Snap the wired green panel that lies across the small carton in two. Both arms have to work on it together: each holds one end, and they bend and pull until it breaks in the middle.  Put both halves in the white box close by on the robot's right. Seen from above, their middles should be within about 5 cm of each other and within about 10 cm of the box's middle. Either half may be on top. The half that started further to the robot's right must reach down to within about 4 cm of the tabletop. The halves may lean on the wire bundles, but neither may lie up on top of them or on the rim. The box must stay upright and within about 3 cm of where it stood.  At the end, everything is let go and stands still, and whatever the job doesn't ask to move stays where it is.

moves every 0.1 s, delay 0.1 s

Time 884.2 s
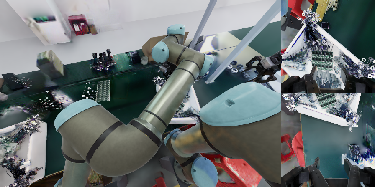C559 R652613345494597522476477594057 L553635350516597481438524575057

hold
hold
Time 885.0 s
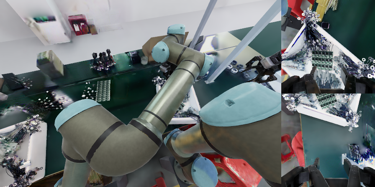C559 R652613345494597522476477594057 L553635350515597481438524575057

hold
hold
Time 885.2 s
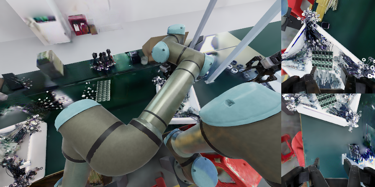C559 R652613345494597522476477594057 L553635350515597481438524575057

done
